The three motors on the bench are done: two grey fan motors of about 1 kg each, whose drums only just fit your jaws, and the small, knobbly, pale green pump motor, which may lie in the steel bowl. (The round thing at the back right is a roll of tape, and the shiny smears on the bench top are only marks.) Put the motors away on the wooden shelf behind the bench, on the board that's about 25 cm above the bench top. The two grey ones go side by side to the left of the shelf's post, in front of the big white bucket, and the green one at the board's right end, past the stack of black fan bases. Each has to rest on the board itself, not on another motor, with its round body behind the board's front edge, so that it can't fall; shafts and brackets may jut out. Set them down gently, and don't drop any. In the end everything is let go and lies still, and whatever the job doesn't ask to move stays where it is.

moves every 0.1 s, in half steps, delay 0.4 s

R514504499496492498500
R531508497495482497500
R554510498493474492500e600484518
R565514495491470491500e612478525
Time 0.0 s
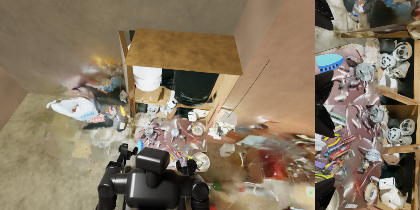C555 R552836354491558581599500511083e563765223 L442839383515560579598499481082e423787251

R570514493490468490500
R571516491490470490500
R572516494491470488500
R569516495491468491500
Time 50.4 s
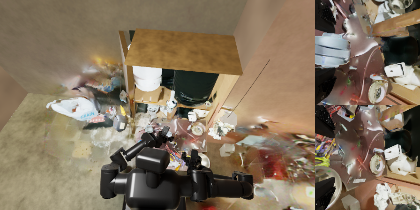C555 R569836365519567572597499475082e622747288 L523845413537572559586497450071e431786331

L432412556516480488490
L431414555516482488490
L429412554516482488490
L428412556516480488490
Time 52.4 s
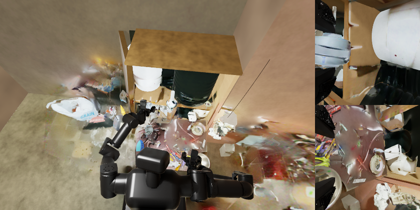C555 R569836365519567572597499475082e622747288 L480803465518555582598491484071e421771345

L506452584509500496490
L505452578511500497490
L507450554511498497490
L509464542508500498490
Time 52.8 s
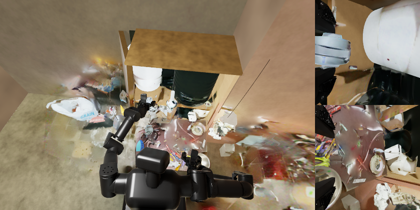C555 R569836365519567572597499475082e622747288 L480803479518555582598491484071e429762353

L513474539509500496490
L509476537508500498490
L511466529508500498490
L510468519508500498490
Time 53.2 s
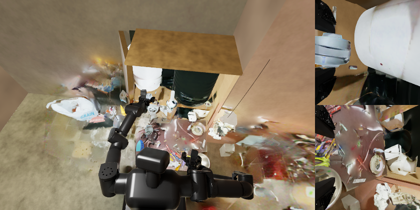C555 R569836365519567572597499475082e622747288 L479804488519554582598490484071e437754358

L510474515508500498490
L509474512508500498490
L510480510505502498490
L510486510e511482506
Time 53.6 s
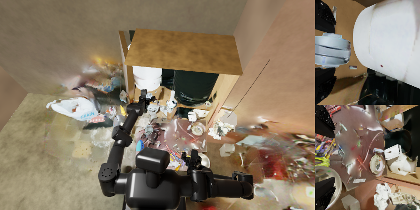C555 R569836365519567572597499475082e622747288 L479806491518554583598490485071e443749360

L509484509
L508488507
L506492506
L506494506
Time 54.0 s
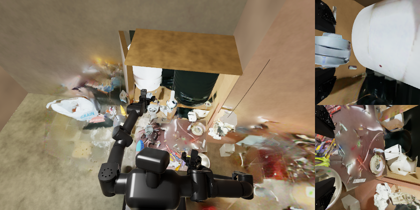C555 R569836365519567572597499475082e622747288 L479805492519552583598490485071e444749360

L507498504
L505496503502500501514
L506496501500500500512
L506496501500500500511
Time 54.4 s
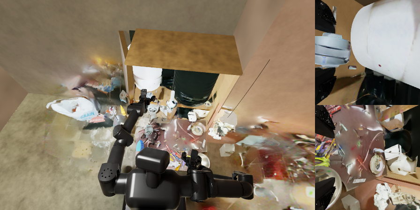C555 R569836365519567572597499475082e622747288 L479805493519551584598490484071e446747360

L504490505503500499507
L504488505
L504490505
L501494503
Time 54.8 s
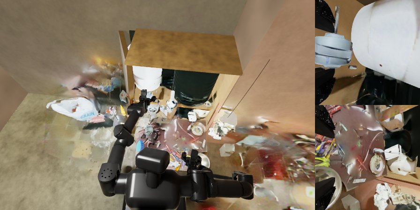C555 R569836365519567572597499475082e622747288 L480807492519551584598490484080e447747360

hold
L504494502
hold
hold
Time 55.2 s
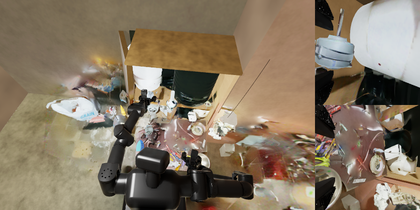C555 R569836365519567572597499475082e622747288 L480806493519551584598490484083e447747360

hold
hold
L497486485
L492472468
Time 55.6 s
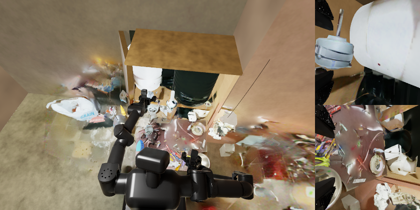C555 R569836365519567572597499475082e622747288 L480805493519550584598490484083e446747360

L490468451504506502494
L491470447506508506494
L493476455509508505488
L493482462511508506490
L495496479504504505493
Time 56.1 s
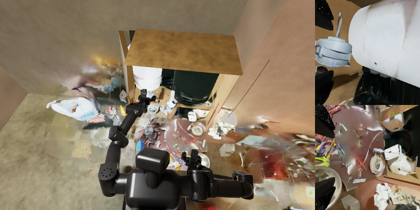C555 R569836365519567572597499475082e622747288 L479799488519549585598491483082e433754358

L498502492
L499504497
hold
hold
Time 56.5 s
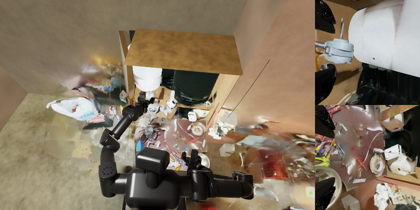C555 R569836365519567572597499475082e622747288 L478795482521545587598495479072e421759353

hold
L492518493506504501488
L486534488511508501488
L477552483512510502476
L480550482512510502481
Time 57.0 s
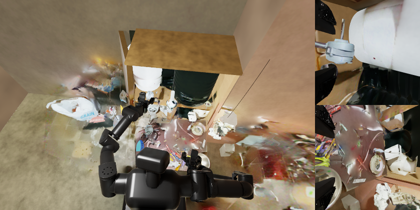C555 R569836365519567572597499475082e622747288 L478795481521545587598496478070e420761352

L486534488508506502488
L493530496504504500486
L498524504504502500490
L496530503502502501492
